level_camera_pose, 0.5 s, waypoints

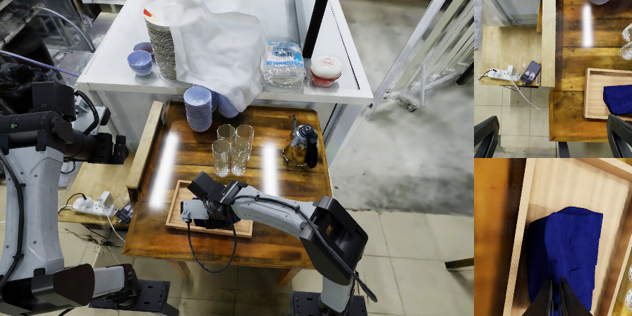R -62 780 327, -26 93 25, -9 -28 96, 9. L -316 537 386, 1 88 48, 100 0 -3, 98. Camera 852, 2 82 57, 100 -2 0
R484695332474593525491472596009 L421634346501588548600500497098

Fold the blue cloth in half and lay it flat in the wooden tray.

R486705331478597515491483598000
